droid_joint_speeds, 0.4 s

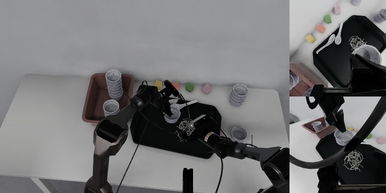R joints 39 89 -33 5 -22 -4, 316 -50 144, 69 54 -49, 61 -79 -1, 99. L joints -25 108 -85 -18 46 38, 399 47 153, 28 -39 -88, -82 -57 -1, 5. Camera -322 98 1237, 58 4 -81, 7 -100 0

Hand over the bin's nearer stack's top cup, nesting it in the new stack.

[0.02, 0.02, -0.04, -0.06, 0.02, 0.06, 0.00, -0.04, 0.05, -0.04, -0.02, -0.01, 0.04, 1.00]
